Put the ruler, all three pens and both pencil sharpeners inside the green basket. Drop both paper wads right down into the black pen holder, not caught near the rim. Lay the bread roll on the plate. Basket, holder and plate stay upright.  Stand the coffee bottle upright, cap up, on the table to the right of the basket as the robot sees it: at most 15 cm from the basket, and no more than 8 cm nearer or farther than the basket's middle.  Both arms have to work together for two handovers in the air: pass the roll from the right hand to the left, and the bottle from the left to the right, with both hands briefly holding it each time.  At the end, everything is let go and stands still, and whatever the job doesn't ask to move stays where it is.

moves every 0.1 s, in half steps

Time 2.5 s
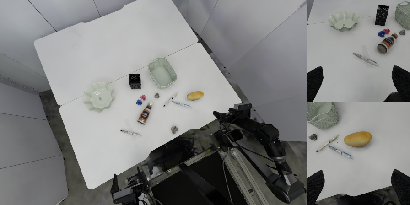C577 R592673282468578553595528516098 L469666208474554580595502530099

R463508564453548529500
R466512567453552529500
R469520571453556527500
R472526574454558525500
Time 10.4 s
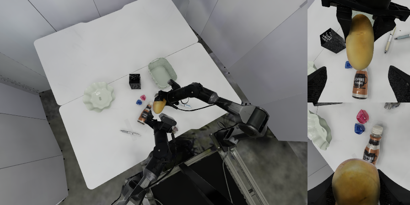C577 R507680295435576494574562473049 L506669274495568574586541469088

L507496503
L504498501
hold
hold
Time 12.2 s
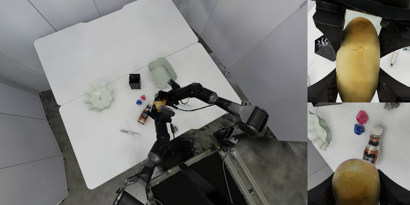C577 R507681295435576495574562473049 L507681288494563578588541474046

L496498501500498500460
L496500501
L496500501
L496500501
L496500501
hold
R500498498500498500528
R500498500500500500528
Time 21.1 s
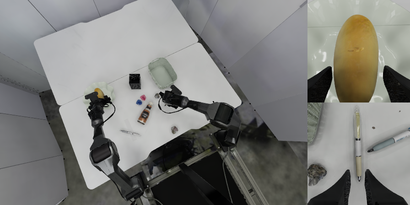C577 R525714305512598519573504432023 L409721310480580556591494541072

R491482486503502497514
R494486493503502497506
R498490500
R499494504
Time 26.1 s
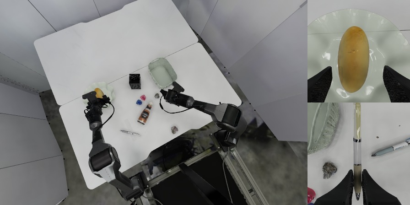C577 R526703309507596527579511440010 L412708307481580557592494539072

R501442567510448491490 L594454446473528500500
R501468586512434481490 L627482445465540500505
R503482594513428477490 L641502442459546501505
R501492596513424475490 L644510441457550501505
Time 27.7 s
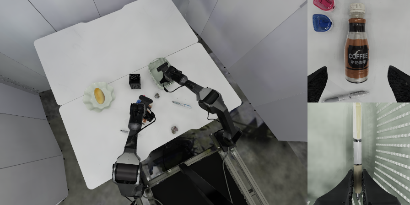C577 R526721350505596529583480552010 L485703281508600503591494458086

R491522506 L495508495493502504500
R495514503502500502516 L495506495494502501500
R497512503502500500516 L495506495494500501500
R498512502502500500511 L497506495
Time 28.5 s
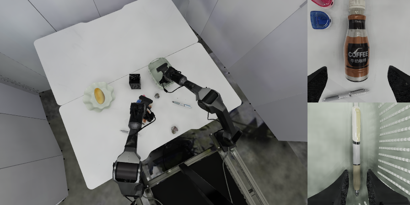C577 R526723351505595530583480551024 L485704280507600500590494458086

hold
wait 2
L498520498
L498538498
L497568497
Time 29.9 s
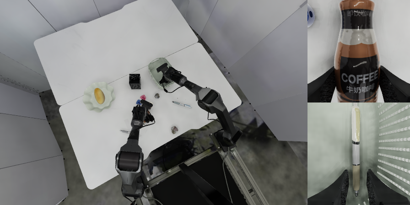C577 R526723351505595530583479551024 L485723279506600499590494457057

L502506500502500500460
L502506500502500500460
L502506500502500500460
L502492500
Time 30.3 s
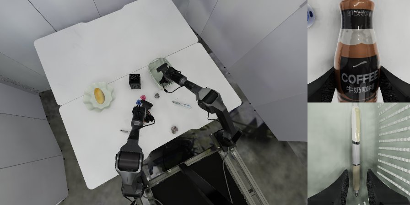C577 R526723351505595530583479551024 L485723279506600499590494457056

L502480500
L502456500
L502432498
L500420500
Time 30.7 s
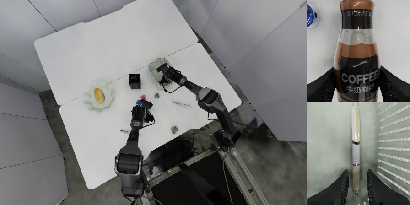C577 R526723351505595530583479551024 L485718279506600500590494457056

L500422500
L502446500
L502468498
L502480498
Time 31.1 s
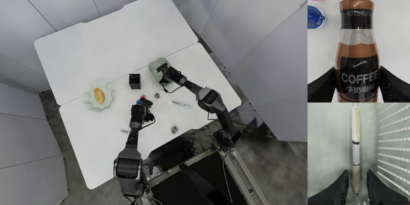C577 R526723351505595530583479551024 L485712279506600500590494457056

L500482500
L500484500
L500484500
L500486502
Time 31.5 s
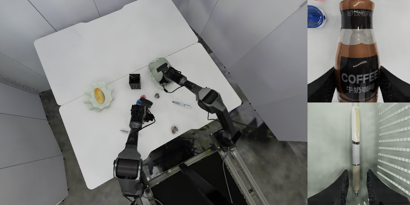C577 R526723351505595530583479551024 L485711279506600500590494457056

L502490502
L502494502
hold
hold
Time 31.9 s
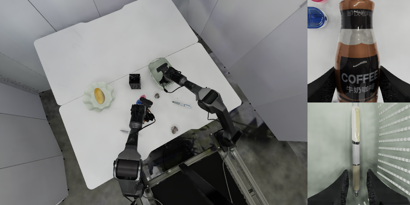C577 R526723351505595530583479551024 L485710279506600500590494457056

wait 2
R500474500501500504500
R500448500503500505500
R496402493505498515500 L506492517508502492490
R491364488506496525500 L512484536519506485490
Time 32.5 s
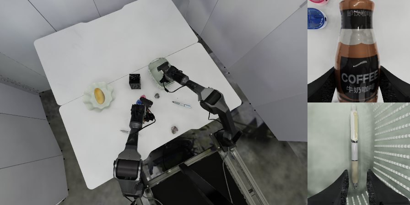C577 R526715349501595531584482551024 L486710280508600501590494456056

R480354466498492544511 L521472565533512474490
R476360448491488559511 L527462590546516467490
R469382437485484571514 L530456604553516461490
R465396436482482576510 L531454608555516461490
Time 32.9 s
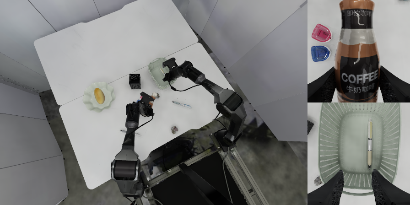C577 R523694340471593524582512555041 L491703292527594521584488446056

R461402437483480578514 L530456606555516461490
R463402435483482578510 L528460606555516461490
R464402439486484573512 L525464603551516462490
R467404444487484571508 L524464599549514462490
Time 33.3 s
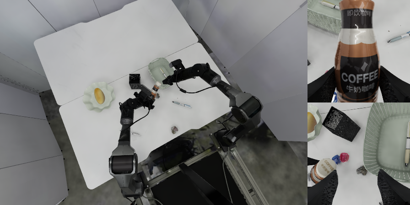C577 R518681328434575508564551558059 L496696308550576541574487434056

R473420461492488555506 L516472578540510470490
R480436474495492542500 L509478559532506478490
R489458486499494525500 L502490534518502488490
R494474493501496514500 L495498522509498494490
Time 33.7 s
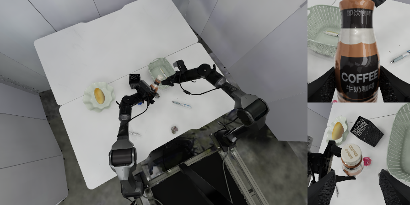C577 R515674324420560503551565557063 L499692316560562550570491429056

R498482498504498507500 L492504510
R498484500 L490506509
R498484502 L489506507
R499482504 L489506507
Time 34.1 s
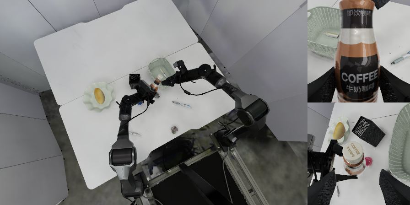C577 R515673323419559503549565557063 L499692316560562551570490429056

R499484504 L493506506
R498488502 L495504503
R498492502 L497502503
R498494502
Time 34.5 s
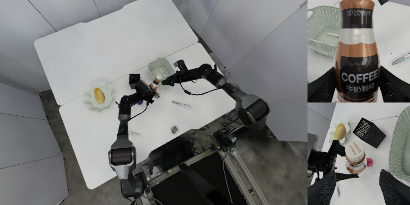C577 R515672324419558503549565558063 L498693317560561551570490430056

R498496502
hold
hold
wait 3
R480512502
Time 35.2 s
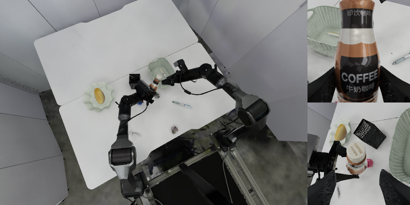C577 R515671324418557503548565558063 L498693317560561552570490430056

R460524505496500501500
R438540508
R425554505
R435548504
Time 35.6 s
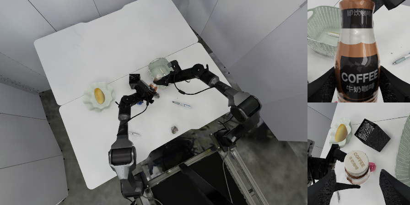C577 R507677325418557501547566558063 L498693317560561552571490430056

R450538505
R470522505498502500460
R482514504498502500460
R492510502498502500460
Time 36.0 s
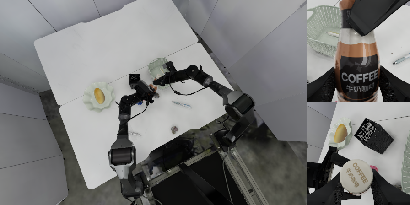C577 R502679325418557501547567558035 L498693317560561552571490430056

R494510501500502500465
R495510503500504498465
R497510503500504498465
R496510501
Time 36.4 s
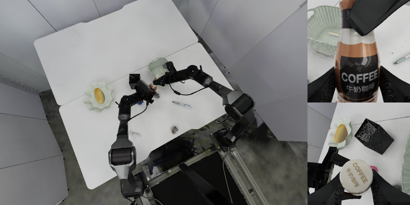C577 R502679325418557501547567558035 L498693317560561552571491430056

R496508501
R498508502
R498508502
R500508502
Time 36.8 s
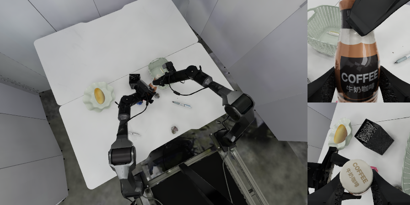C577 R502680325418557501547567558035 L497693317559561552571491430056

R500506502 L504498499
R500504502 L504498499
R500504502 L504498499
R502504502 L504496499
R502504502 L504496499
R500504502 L504496499
L504496499
L504496499
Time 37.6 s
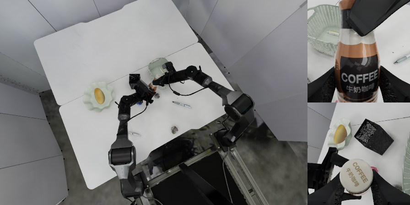C577 R501680325418557502547566558035 L497694317559562552571490430056

L504496499
L504498499
L504500499500502500528
L502504500498502500528
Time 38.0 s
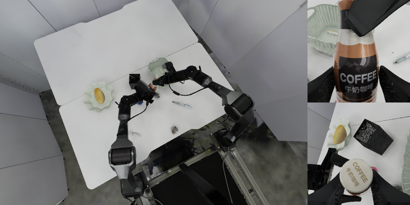C577 R501681326418557503549567556035 L498694317560562551571490430069

L502502500498502500522
R502492491504492501490 L492502500500500500505
R502486489505490503490 L473490488
R500486490505492503490 L457476473
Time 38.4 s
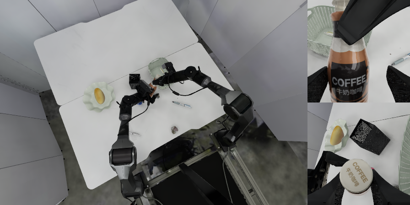C577 R501682326418558503550567556035 L499692316560561551571489430083

R500486492502494502490 L444464451499500504500
R499488494 L438458436495500505500
R515474511505502497490 L465482418488496511500
R530458526511506493490 L494508403481492517500
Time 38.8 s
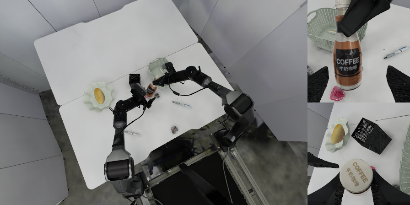C577 R502681326419559503549565558035 L494684306558564550572489431083

R557442553519514483490 L533540394474486522500
R578434573525520476490 L558558393471482527500
R596436587528524471490 L571568396472482529495
R603444592529526467490 L569568398472480529495
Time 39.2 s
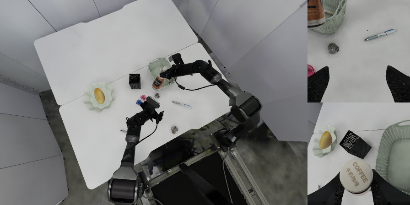C577 R514671336428567518562550560035 L508691286546578542577488437080

R605458593531526466490 L563564408474480529495
R608466597531528466490 L558560413475480526500
R608482599533528466490 L557558415477480526500
R611492600533528464490 L561558415477482526500
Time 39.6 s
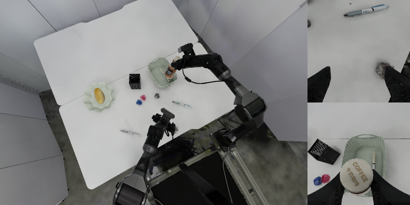C577 R531668350446575538577526558035 L522700270531590532583491446077

R601514592532526468490 L561556416477482526500
R590528588531524473490 L559558417476482528500
R566566573526518480490 L538554434479484525500
R548600557519514485490 L523542456484488520500
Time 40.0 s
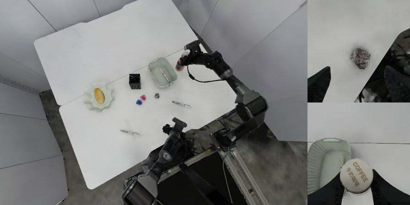C577 R545674361463576554586505552035 L534707256518596523589495454077

R527620539512510491490 L504526483491494512500
R514626527507506496490 L492516500496498509500
R504598520506504501490 L485512507497498507500
R502570516507502503490 L486512509499498506500
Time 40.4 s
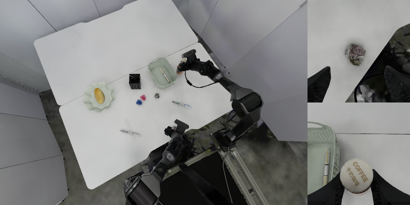C577 R547694364467576556587501549035 L536708253515597521590495456077

R501544514507502503490 L486512509499500506500
R501528514505502503490 L486512509499500506500
R501522512 L487510507
R503520512 L489506507
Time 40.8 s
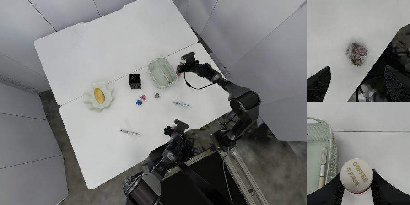C577 R547698364467575557587501549035 L535709254514597521589497455077

R502516510 L493502506
R502514510 L497502503
R502510510
R502508508
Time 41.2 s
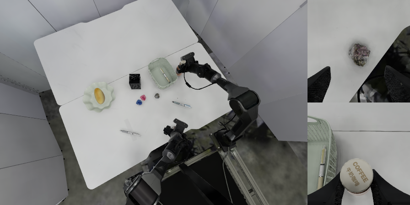C577 R547699364467575557587501549035 L534710254513597521590498456077

R502508508502502500532
R504508507502502500532
R502508508502502502525
R501506506502500500506
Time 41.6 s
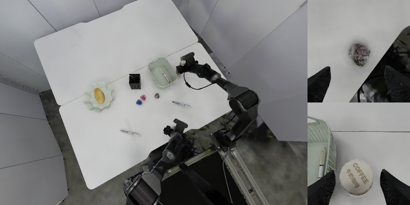C577 R547700365467575558587501549065 L534710254513597521590498456077

R503506503
R502504502
hold
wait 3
R507488486 L503516503
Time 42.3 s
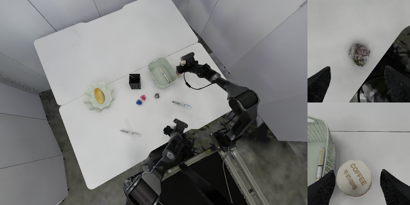C577 R548701365467575558587501549065 L534710254513597521590498456077

R514476472 L508534506
R527450449498500500500 L513556513
R536424434498500500500 L516572517
R550426411493502497500 L512568516
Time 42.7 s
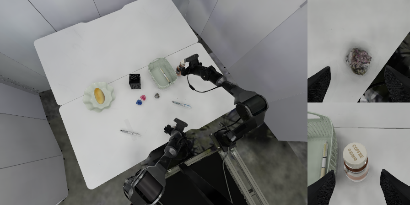C577 R552693357467575557587501549065 L536719256512597520589498455077

R560440394488502494500 L509558514
R565462381484502491500 L507542511
R568476376481504490500 L506532509
R564484385481504490500 L504518507
